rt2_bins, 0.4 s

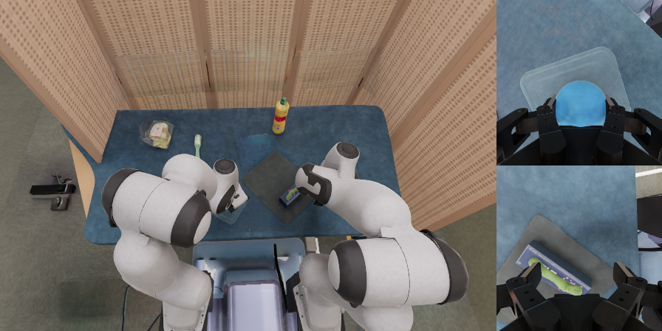R 349 -255 143, 1 5 -100, -99 15 0, 85. L 331 101 43, -3 0 -100, -66 75 2, 49. Camera -102 42 1176, 48 -2 -87, 0 -100 2

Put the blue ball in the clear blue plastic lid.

0 128 128 128 128 128 128 1 127 128 128 129 127 128 228
